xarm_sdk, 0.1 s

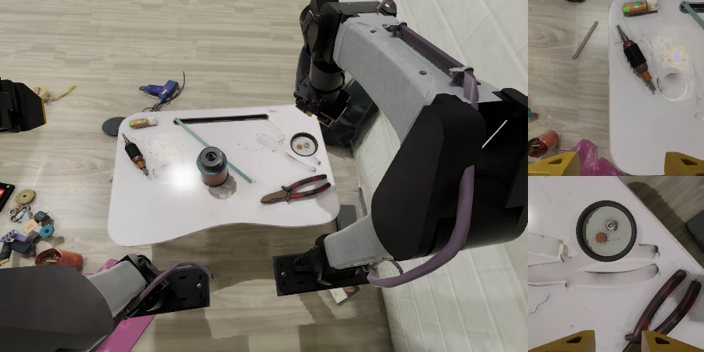R 311 -195 203, 18 -19 -97, -69 -72 1, 21. L 248 298 332, 47 -1 -88, 0 -100 1, 40. Camera -22 -4 650, 40 -11 -91, -13 -99 7
right.set_servo_cartesian([311.5, -195.0, 202.6, 179.3, -14.8, -43.4])
right.set_gripper_position(191)
left.set_servo_cartesian([247.7, 297.8, 332.0, 179.5, -28.0, 0.0])
left.set_gripper_position(366)

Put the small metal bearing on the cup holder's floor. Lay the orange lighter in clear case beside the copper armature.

right.set_servo_cartesian([302.2, -191.5, 237.5, 179.7, -21.2, -43.6])
right.set_gripper_position(183)
left.set_gripper_position(378)
